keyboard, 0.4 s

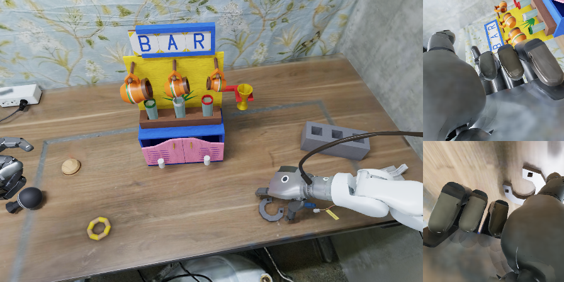R 192 758 311, 10 99 10, 69 0 -73, 87, tips -67 -111 235, -68 -219 235, -22 -139 139, -2 -145 133, 13 -153 127. L -318 393 243, 97 -19 15, -9 27 96, 31, tips -53 150 218, -53 192 218, -21 150 135, -3 156 125, 14 163 110. Camera 793, 0 82 58, 100 0 0

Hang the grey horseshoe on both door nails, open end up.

R> d1 f12 w1 z2 L> z2
